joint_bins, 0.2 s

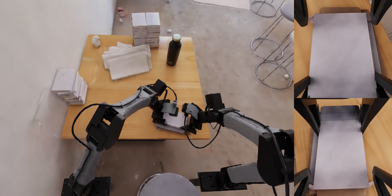R joints 7 90 42 -21 -38 -56, 289 -168 48, 21 65 -73, 95 -32 -1, 97. L joints -41 133 103 -45 33 63, 316 -84 28, -20 -56 -81, -95 31 2, 86. Camera -5 48 818, 49 -3 -87, -4 -100 1

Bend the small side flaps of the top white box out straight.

125 129 123 132 127 125 255 128 128 128 128 128 128 217
